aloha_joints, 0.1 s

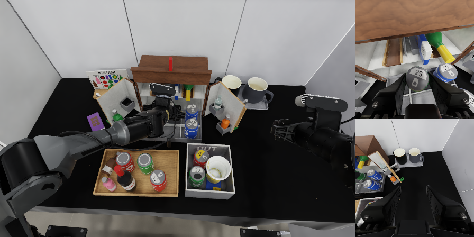R joints -5 57 -52 -2 45 3, 283 -340 235, 72 -7 -69, -12 -99 -2, 61. L joints -49 114 -84 62 33 -78, 443 -7 111, 76 -14 -63, -21 -98 -4, 50. Camera 21 -49 638, 57 1 -82, 2 -100 0
[-0.847, 1.998, -1.469, 1.077, 0.578, -1.370, 0.51, -0.092, 0.991, -0.906, -0.038, 0.784, 0.054, 0.62]

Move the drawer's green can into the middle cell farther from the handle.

[-0.838, 2.026, -1.471, 1.080, 0.552, -1.389, 0.46, -0.092, 0.991, -0.906, -0.038, 0.784, 0.054, 0.62]
